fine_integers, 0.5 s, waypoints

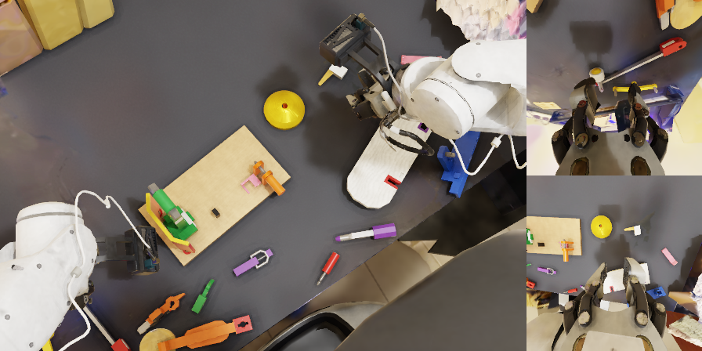R 421 -280 177, 50 8 -86, 17 -99 0, 29. L 437 234 94, 5 14 -99, -91 42 1, 53. Camera 208 46 1001, 22 -15 -96, -56 -83 0
42056,-28021,17650,-29847,-2536,-8039,2873,43713,23357,9444,-16221,25427,1374,5289

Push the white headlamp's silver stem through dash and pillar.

42034,-28042,17657,-29839,-2550,-8012,2918,48812,24164,5993,-17154,25359,1256,5394
